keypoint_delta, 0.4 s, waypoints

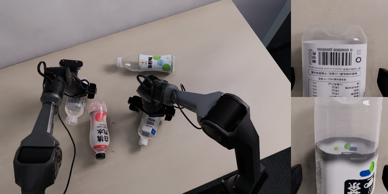R 25 916 374, 5 100 7, 95 -3 -32, 99. L -249 909 454, 4 97 24, 99 -1 -12, 99. Camera 945, 0 90 43, 100 0 0

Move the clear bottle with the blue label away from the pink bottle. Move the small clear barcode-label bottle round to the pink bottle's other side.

R504503503501500504501501504 L499509506500499509499498507
